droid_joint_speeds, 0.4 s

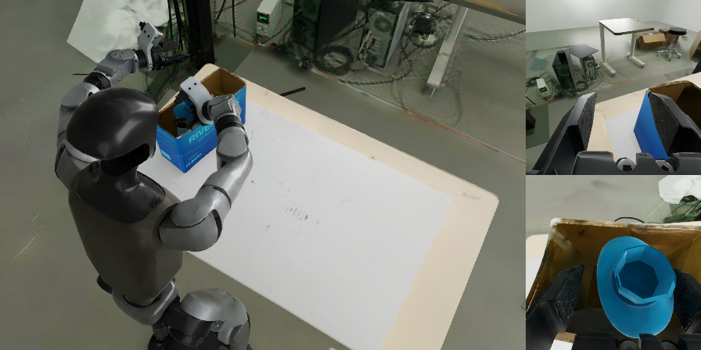R joints -93 -7 76 56 63 21 44, 336 148 152, 4 79 -61, 99 -9 -6, 73. L joints -67 61 -50 53 -71 3 -37, 468 249 225, 89 -41 -22, -42 -91 1, 51. Camera -276 -453 1083, 49 29 -82, 52 -85 0

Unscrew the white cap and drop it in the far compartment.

[-0.01, -0.19, -0.02, -0.30, 0.05, 0.10, -0.08, 0.10, 0.00, 0.00, 0.00, 0.00, 0.00, 0.00, 0.00, 0.38]
